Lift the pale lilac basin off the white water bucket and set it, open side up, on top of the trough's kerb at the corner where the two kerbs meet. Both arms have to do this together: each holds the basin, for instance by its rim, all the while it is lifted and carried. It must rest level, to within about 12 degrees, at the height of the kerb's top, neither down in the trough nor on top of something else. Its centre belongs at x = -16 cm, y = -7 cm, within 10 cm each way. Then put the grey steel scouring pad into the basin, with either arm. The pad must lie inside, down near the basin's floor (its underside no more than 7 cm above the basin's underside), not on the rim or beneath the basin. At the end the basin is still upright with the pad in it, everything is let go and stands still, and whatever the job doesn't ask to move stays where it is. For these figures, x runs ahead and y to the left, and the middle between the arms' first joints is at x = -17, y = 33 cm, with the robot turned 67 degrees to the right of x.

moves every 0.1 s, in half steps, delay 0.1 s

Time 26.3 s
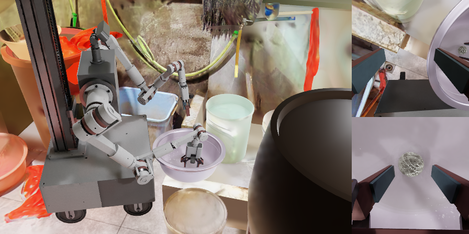C535 R525842612492599510401491507062e459791567 L521795684513599495518492402077e464778726

R505444495
R505418491
R506392487
R504376482e560472490
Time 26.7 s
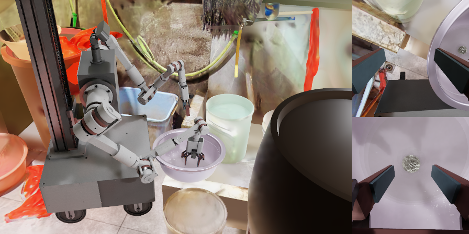C535 R525829609492599509401491506062e464789567 L521795684513599495518492402077e464778726

R505372478e566466489
R504374472
R501392476
R503406480
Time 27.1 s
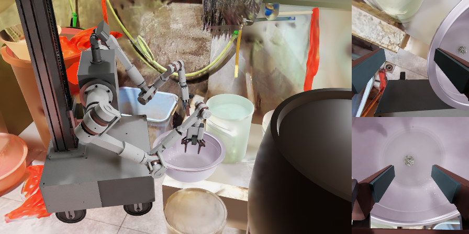C535 R525802604491599509401491506062e476782567 L521795684513599495518492402077e464778726

R502434486
R499460490
R499480494
R500496498
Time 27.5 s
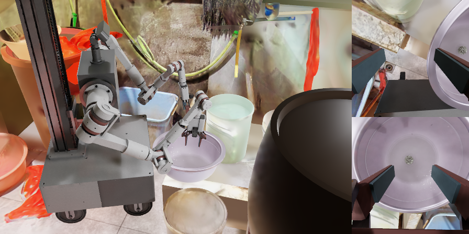C535 R525790601492599510401491506062e483776568 L521795684513599495518492402077e464778726

R500500500
hold
Re506500487
Re506500487
hold
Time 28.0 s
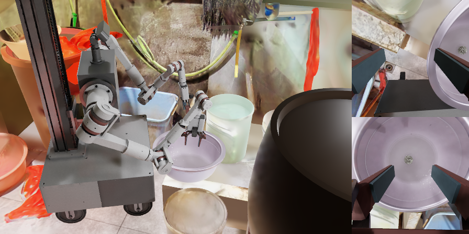C535 R525789601492599510401491507062e484776567 L521795684513599495518492402077e464778726

hold
hold
hold
hold
hold
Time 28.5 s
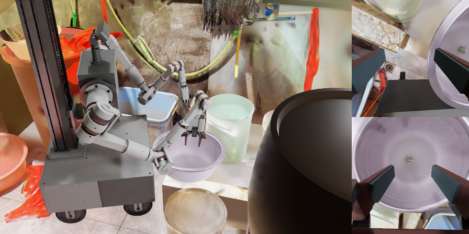C535 R525789601492599510401491507062e484776566 L521795684513599495518492402077e464778726

hold
hold
hold
hold
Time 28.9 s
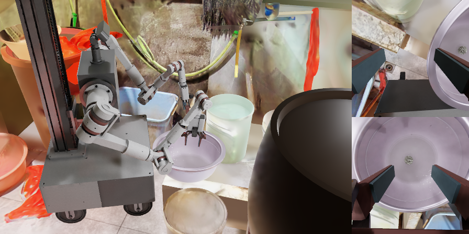C535 R525789601492599510401491507062e484776566 L521795684513599495518492402077e464778726

done
